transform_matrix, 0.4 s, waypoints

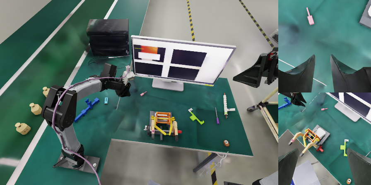R 300 -211 475, 54 72 -43, 70 -67 -23, 87. L 409 244 121, 40 -67 -62, -84 -54 4, 28. Camera -141 80 869, 60 11 -79, 18 -98 0
right matrix: 0.458 0.703 0.544 0.300 0.178 -0.672 0.719 -0.211 0.871 -0.233 -0.433 0.475; gripper: 0.087
left matrix: 0.357 -0.843 0.401 0.409 -0.509 -0.536 -0.673 0.244 0.783 0.036 -0.621 0.121; gripper: 0.028

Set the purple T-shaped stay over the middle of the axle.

right matrix: 0.460 0.704 0.541 0.300 0.184 -0.671 0.718 -0.211 0.869 -0.231 -0.438 0.475
left matrix: 0.435 -0.784 0.442 0.428 -0.567 -0.620 -0.542 0.300 0.699 -0.015 -0.715 0.113
